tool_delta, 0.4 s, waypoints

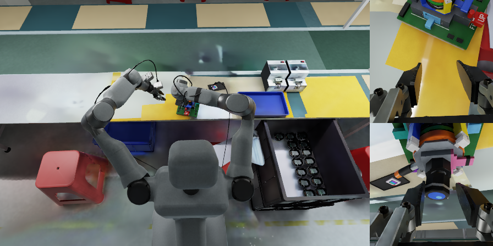R 28 1109 826, 18 80 58, -96 0 29, 39. L -143 1101 789, 48 86 17, 32 1 -95, 41. Camera 1257, 0 88 47, 100 0 0

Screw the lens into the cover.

R479500473493503514504 L500500500500500500499
